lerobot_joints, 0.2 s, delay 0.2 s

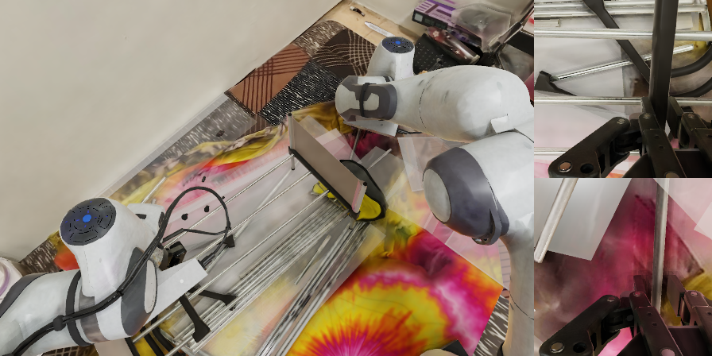R joints -5 44 -13 -97 14 139 20, 642 -504 13, -1 -1 -100, 73 69 -1, 27. L joints -8 2 -11 -138 -1 140 -32, 458 143 143, -2 -2 -100, -23 97 -2, 18. Camera 242 11 890, 40 -20 -90, -44 -90 0
{"right_j1.pos": -4.9, "right_j2.pos": 43.5, "right_j3.pos": -13.4, "right_j4.pos": -96.9, "right_j5.pos": 13.8, "right_j6.pos": 138.9, "right_j7.pos": 20.0, "right_grip.pos": 30, "left_j1.pos": -7.8, "left_j2.pos": 2.3, "left_j3.pos": -11.0, "left_j4.pos": -138.2, "left_j5.pos": -1.5, "left_j6.pos": 139.6, "left_j7.pos": -31.8, "left_grip.pos": 20}

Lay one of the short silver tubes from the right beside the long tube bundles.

{"right_j1.pos": -5.2, "right_j2.pos": 43.8, "right_j3.pos": -13.1, "right_j4.pos": -96.4, "right_j5.pos": 14.3, "right_j6.pos": 138.9, "right_j7.pos": 20.1, "right_grip.pos": 31, "left_j1.pos": -7.8, "left_j2.pos": 4.5, "left_j3.pos": -11.1, "left_j4.pos": -138.7, "left_j5.pos": -1.7, "left_j6.pos": 142.4, "left_j7.pos": -30.1, "left_grip.pos": 0}
